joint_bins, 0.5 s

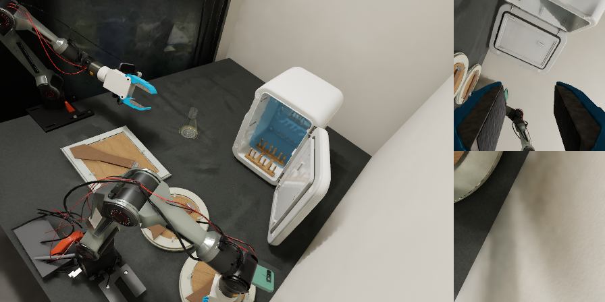R joints -67 104 -73 4 62 40, 220 -645 35, 0 -13 -99, 69 -71 9, 25. L joints 52 64 -20 51 -53 -15, 277 60 227, 54 -84 -1, 36 22 91, 49. Camera -44 -707 863, 52 50 -69, 83 -50 27

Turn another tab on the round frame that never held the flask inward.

128 126 126 128 132 129 40 128 128 128 128 128 128 80
